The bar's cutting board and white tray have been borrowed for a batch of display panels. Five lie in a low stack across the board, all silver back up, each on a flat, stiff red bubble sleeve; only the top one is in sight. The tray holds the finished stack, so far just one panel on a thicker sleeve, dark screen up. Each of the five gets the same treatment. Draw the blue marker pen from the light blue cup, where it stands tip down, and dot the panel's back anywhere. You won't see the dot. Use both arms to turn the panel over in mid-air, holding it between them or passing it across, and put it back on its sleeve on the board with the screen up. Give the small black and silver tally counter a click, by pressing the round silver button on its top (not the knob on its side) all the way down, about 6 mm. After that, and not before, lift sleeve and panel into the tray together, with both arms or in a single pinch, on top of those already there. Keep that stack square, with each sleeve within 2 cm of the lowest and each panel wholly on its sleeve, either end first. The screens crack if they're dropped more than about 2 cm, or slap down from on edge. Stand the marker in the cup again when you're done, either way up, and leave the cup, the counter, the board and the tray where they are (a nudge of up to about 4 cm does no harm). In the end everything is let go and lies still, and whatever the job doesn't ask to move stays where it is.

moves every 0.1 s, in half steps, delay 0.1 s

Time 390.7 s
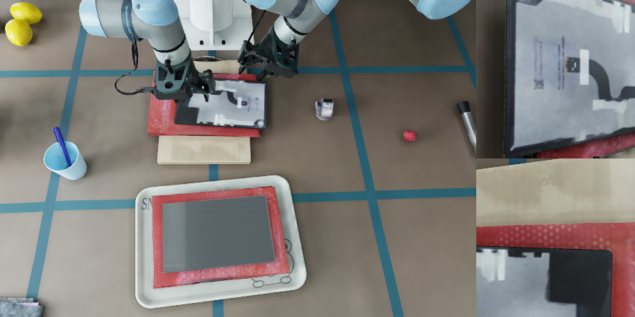C565 R482690382515599499401515506081 L521690405457590503410457505060

L540500496
L540500498
L530500491
L521500487
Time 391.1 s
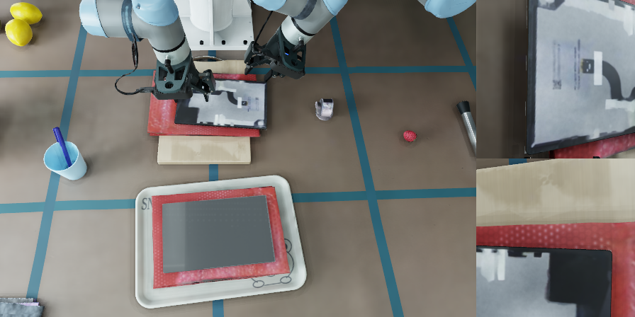C565 R482690382515599499401515506081 L526690404457590503410457505060

L513498480
L507498476
L505498470500502508500
L503498464499502516500
